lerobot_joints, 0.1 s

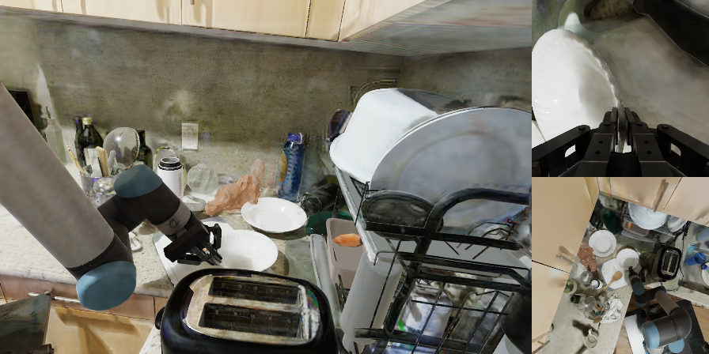R joints -181 -62 131 -193 -92 92, 567 114 49, 57 -4 -82, -82 6 -57, 6. Camera 352 -403 519, 51 77 -39, 85 -51 10
{"j1.pos": -181.4, "j2.pos": -62.4, "j3.pos": 130.9, "j4.pos": -193.3, "j5.pos": -91.5, "j6.pos": 92.3, "grip.pos": 7}

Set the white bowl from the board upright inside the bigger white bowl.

{"j1.pos": -181.3, "j2.pos": -63.5, "j3.pos": 131.0, "j4.pos": -192.3, "j5.pos": -91.6, "j6.pos": 92.3, "grip.pos": 1}
